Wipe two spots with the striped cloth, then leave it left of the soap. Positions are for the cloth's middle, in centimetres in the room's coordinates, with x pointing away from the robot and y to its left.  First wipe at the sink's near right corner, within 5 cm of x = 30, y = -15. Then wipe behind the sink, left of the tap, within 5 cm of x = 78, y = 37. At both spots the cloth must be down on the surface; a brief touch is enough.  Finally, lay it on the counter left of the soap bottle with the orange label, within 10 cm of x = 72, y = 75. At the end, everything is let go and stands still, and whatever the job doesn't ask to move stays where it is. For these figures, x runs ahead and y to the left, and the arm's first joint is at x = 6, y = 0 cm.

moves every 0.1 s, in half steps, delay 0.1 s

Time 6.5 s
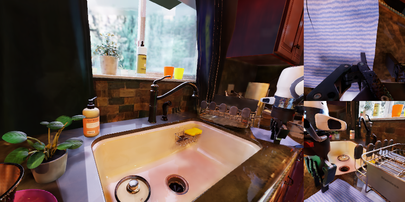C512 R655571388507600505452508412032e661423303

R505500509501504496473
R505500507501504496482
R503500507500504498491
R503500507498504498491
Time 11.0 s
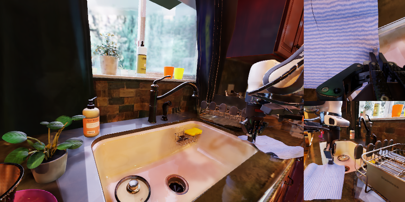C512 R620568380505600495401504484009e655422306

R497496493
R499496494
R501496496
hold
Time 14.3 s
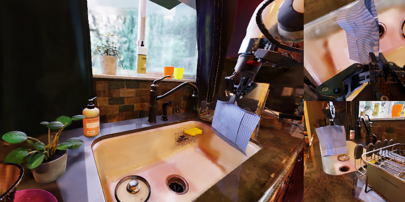C512 R579523368484599503403485482009e676431286

R394496503503506507491
R415500503503506505491
R413502503501506504491
R406500504501506504491
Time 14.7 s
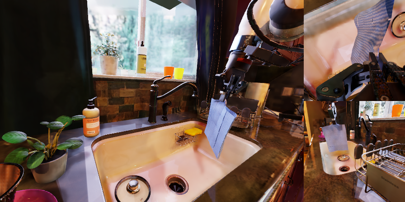C512 R569521367481598503403482482009e672429290

R393498502503506507491
R413502503503506505491
R408506505501506504491
R402506506501506506491
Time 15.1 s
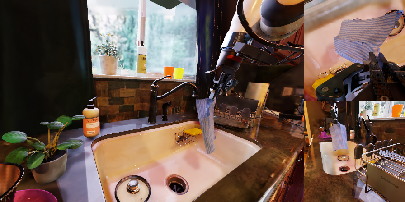C512 R557520366477597503404478482009e666426295

R390506506501506510491
R410508507501506506491
R406512506501506506491
R400512509501506508491
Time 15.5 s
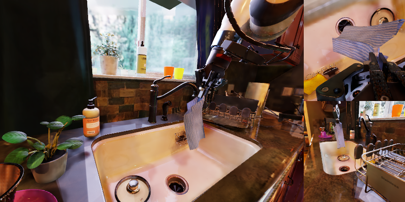C512 R546519366473596503405474482009e659424300

R387512510501506510491
R408512509501504508491
R405516510501504508491
R399516511501506510491
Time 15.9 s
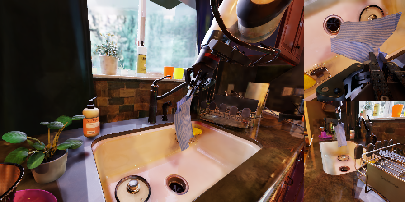C512 R536519366468595503406469482009e653422304

R387516510500506512491
R406516508499506508491
R406518508499504508491
R407518511499504510491
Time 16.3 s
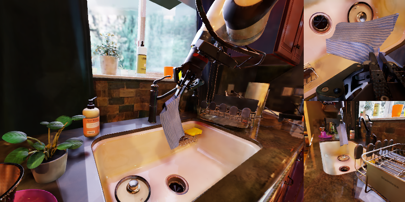C512 R524520367464593503408465483009e645422308

R408518509499504510491
R420518508501504508491
R428518508501502506491
R436516507501502506491
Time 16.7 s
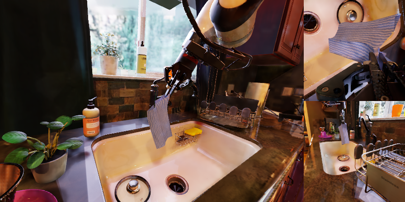C512 R514520368459591503410460484009e638422311

R443516506501502506491
R449514505501502506491
R453516503
R457516504
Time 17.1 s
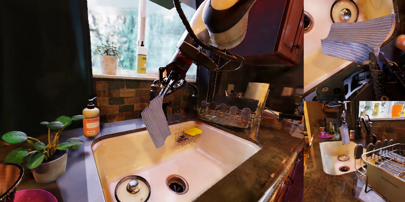C512 R509520368458591503410459485009e635422313

R459516502501502504491
R459514502
R461516502
R465514501
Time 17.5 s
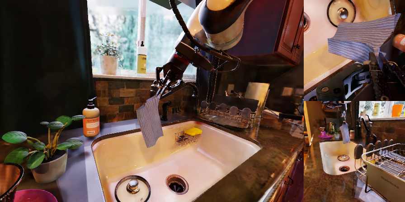C512 R507520368457590503411458485009e632422314

R471514502
R476514500
R478514501
R478514501
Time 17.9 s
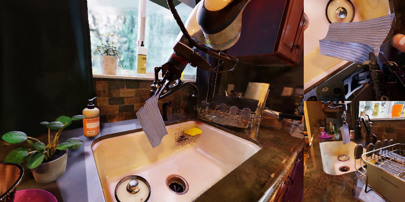C512 R505520369457590503411457485009e631423314

R478514501
R482514499
R486512500
R492506501
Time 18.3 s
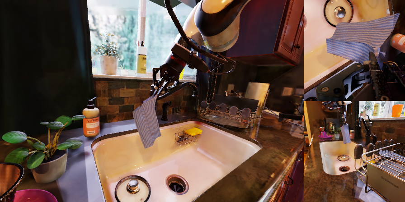C512 R503522369456590504411457485009e629423315

hold
R502496500
R504496501
R504496499
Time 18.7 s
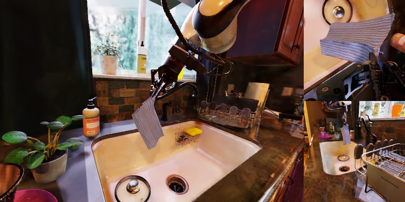C512 R502523369456590504411457485009e628423315

R504498499
R504498499
R504498499
R504498499
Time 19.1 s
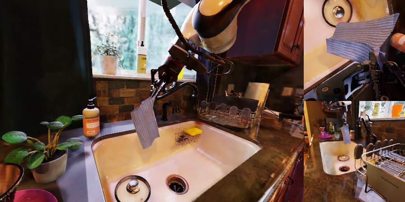C512 R502523369456590504411457486009e628423315

R504498499
R504498499
R504498499
R506498499
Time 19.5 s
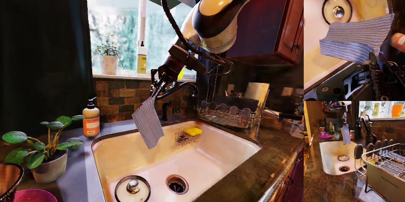C512 R502522369456590504411457486009e628423315

R506500499
R506500499
R506502499
R506502499
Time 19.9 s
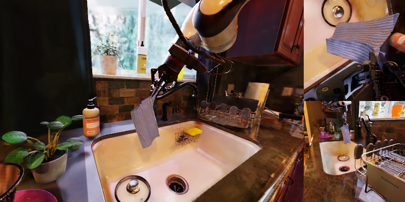C512 R502522369455589504411456486009e629423315

R504502499
R504502499
hold
hold
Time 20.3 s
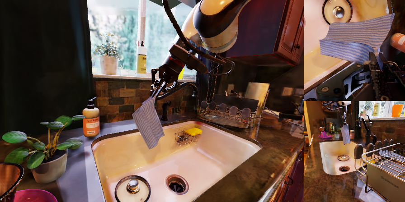C512 R502522369456590504411457486009e629423315

hold
hold
hold
hold
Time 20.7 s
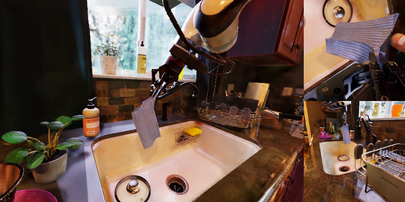C512 R503522368456590504411457486009e629423315

hold
hold
hold
hold
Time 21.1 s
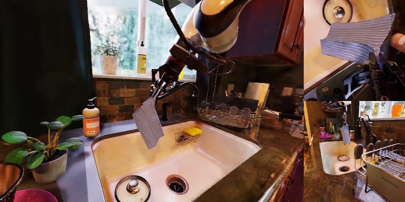C512 R503522368456590504411457486009e629423315

hold
hold
hold
hold
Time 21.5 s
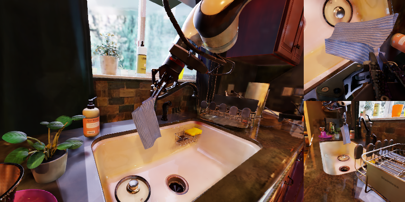C512 R503522368456590504411457486009e629423315

hold
hold
hold
hold
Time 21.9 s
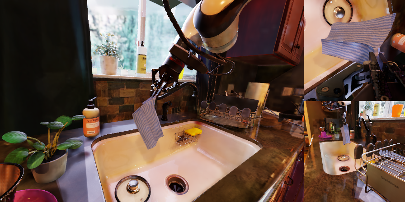C512 R503522368456590504411457486009e629423315

hold
hold
hold
hold
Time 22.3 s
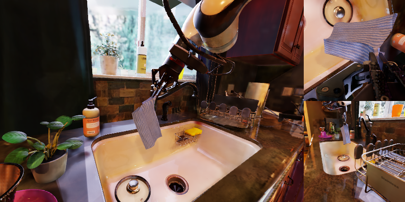C512 R503522368456590504411457485009e629423315

hold
hold
hold
hold
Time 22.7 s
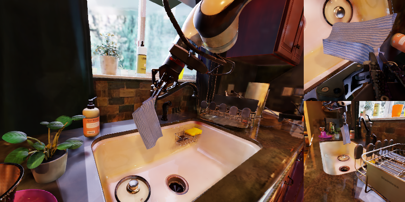C512 R503522369456590504411457485009e629423315

hold
hold
hold
hold
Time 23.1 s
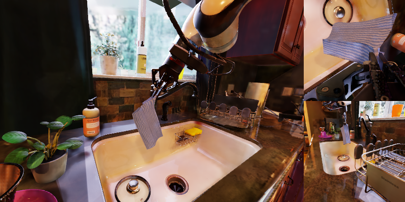C512 R503522369456590504411457485009e629423315

hold
R491504509
R484510516502502500491
R462522535505504497491
R442534550509506495491
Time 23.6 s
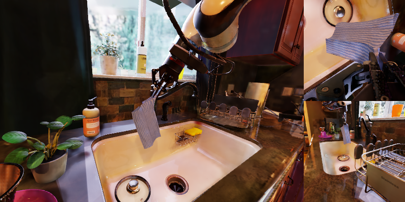C512 R503522370456590505411457485009e627424316

R436538551507506495491
R424548560507508495491
R418550565509510493491
R412552572511510494491
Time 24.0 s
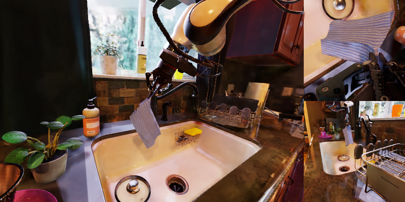C512 R496527376460591510409462487009e620426320

R425544558509508495491
R423546555507508497491
R421550555507506497491
R414552560509506495491
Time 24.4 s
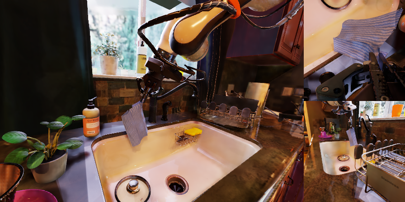C512 R489531384463592515407465489009e611430324

R428546546507506497491
R427554542505504497491
R427560542505504497491
R425562543505502497491
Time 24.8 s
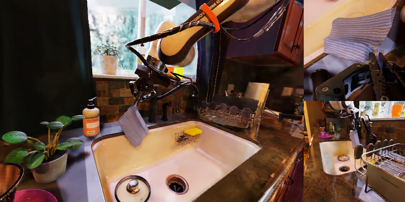C512 R481537391465592518406466490009e601436328

R422572547
R420578547
R425578545
R423582545
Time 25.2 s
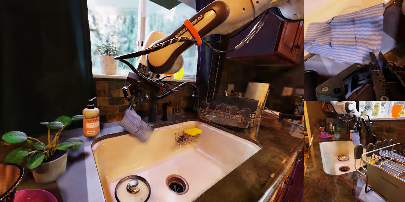C512 R472546397466592519406467490009e592446333

R420582547
R425570539
R424562535
R425554527
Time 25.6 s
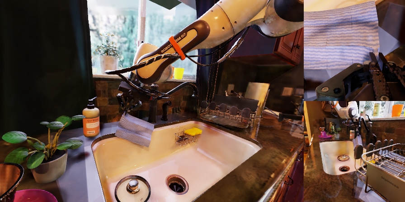C512 R465554402467592520406468491009e584455337

R428548522
R441538516
R448536512
R452532509
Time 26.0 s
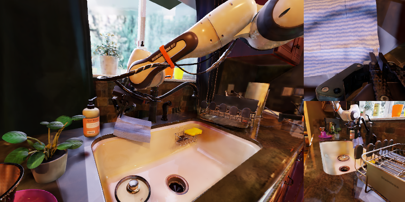C512 R458558406467592520406469490009e579464339

R456530508
R459530504
R461530502
R467528501
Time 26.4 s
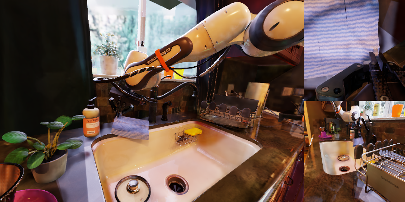C512 R454560407467592521406469490009e577469340

R468528499
R468528499
R470526498
R474524496
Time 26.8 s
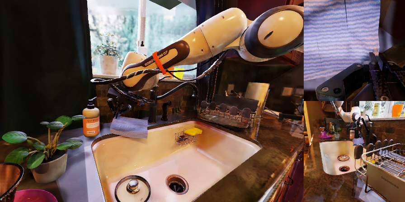C512 R451561408467592521406469490009e575473341

R479524495
R483522493
R485520494
R487518492
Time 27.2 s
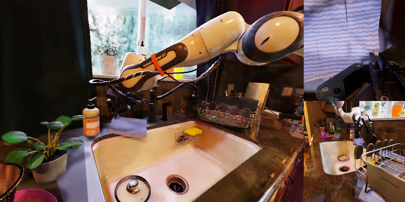C512 R450562409467592521406468490009e574476341

R491512493
R493506493
R497500495
hold
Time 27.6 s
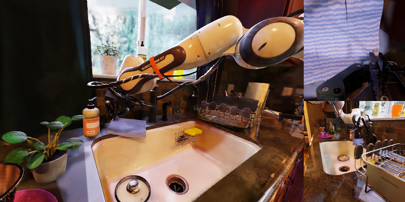C512 R449564408466592520406468491009e574478342

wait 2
R504500501
R504500501
R504500501
R504500501
R504500501
hold
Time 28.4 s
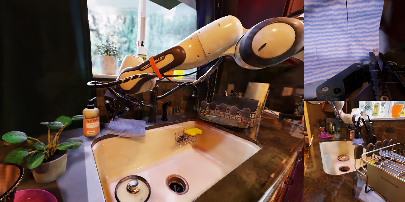C512 R448564408466592520406467491009e573478341

hold
hold
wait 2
R507496495500498500491
R509490493500496498491
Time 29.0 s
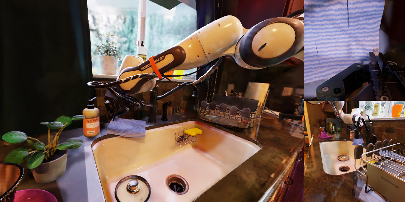C512 R449564408466592520406468490009e574478341

R520476487502488498491
R529462480503480496491
R545444470505470497491
R555430460505462495491
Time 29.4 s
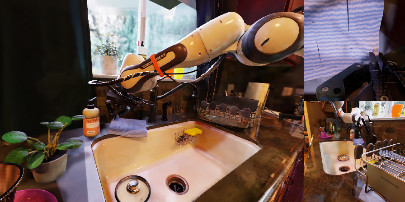C512 R451561407467592519406470481009e576472341

R568418449505456495491
R579410443507450493491
R586406440507446493491
R588404438509444493491
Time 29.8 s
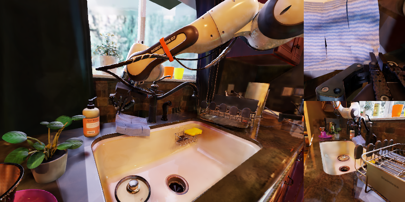C512 R459550401467593514412475459009e583459339

R584408438509444491491
R580410437512444490492
R572414438512444488492
R561414440514444486492
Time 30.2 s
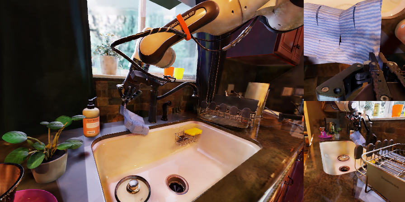C512 R467538394467594509424479438008e592447337

R551416443514444486492
R542418448516446486492
R536420451516446484492
R531420454516446484492
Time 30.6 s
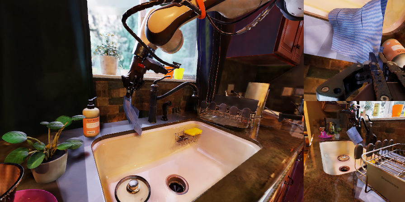C512 R474526385471596506444488418008e600439333

R527420457518446485492
R524416461518446487492
R521414465518448487492
R519412466518448487492
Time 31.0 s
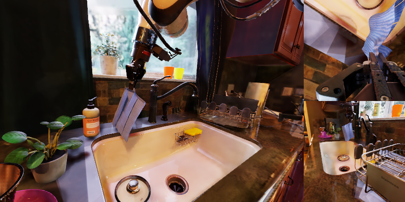C512 R478516377477597505468497405008e604435329

R513414470518448487492
R506416471520448489492
R494418475521448493492
R485422478523448495492
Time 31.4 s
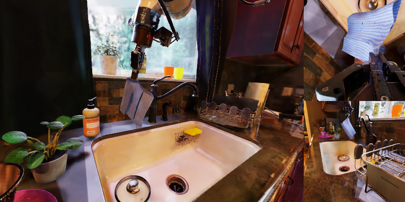C512 R481504370482598506495505400008e607432326

R470426481524448500492
R460428486524450502492
R447432488525450506492
R438434493525450510492
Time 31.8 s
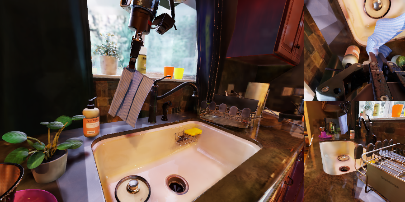C512 R478494364480597511524515404008e608431324

R430436494527450512492
R424436495526450514492
R418436496526450516492
R414438495526448516492
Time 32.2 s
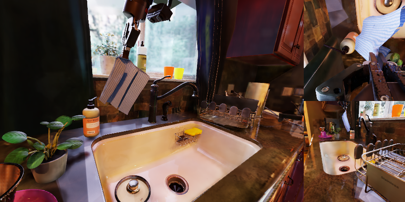C512 R473487361474595514545525414008e607432323

R406442494526450518492
R400446491525452520492
R391454488524456526492
R383460483522458530492
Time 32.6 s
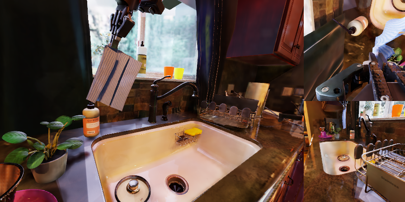C512 R461479357462591516564539434008e605433323

R404470490517470525492
R403476488515474524492
R397478485514476528492
R397478483514476530492
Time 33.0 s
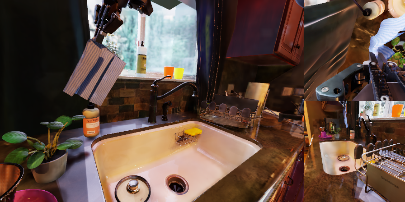C512 R452477354451586515569549446008e602435324

R392482478511476532492
R388484475511478534492
R390482478511478534492
R386484475511478534492
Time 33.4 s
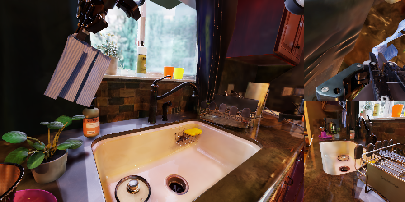C512 R439477349439578513568560457008e597438325

R385484473511476536492
R386484475509478534492
R388494475509478534492
R388500477507480533492
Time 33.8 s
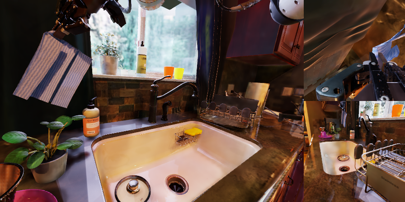C512 R426478343428569508563570468008e590444327

R394502480505482533492
R398514481505484531492
R399522483504484529492
R403528486504486527492
